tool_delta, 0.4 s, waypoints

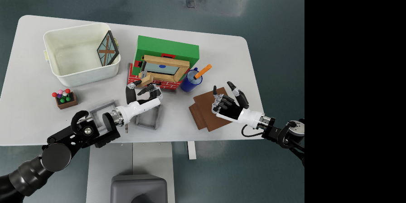R 355 524 252, -25 -19 95, -35 93 10, 49, tips -67 114 177, -73 181 191, -67 123 143, -86 121 132, -107 126 124. L 87 566 256, 4 33 94, 96 23 -12, 18, tips 31 116 190, 33 172 200, 40 128 150, 61 130 141, 82 136 135. Camera 748, 19 93 31, 98 -20 0

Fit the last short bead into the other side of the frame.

R500500500500500500503t500501500i500499500 L500495501498485479482t500500500i500500500
